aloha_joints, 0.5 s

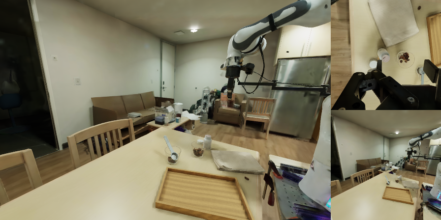R joints -4 -22 -22 -131 3 106 -28, 386 -161 341, -2 20 -98, -7 98 20, 73. Camera 281 666 437, 54 -81 -23, -83 -56 1
[-0.064, -0.379, -0.387, -2.289, 0.047, 1.844, -0.484, 0.83]

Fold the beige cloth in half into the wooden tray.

[-0.060, -0.378, -0.402, -2.473, 0.004, 2.039, -0.617, 0.71]
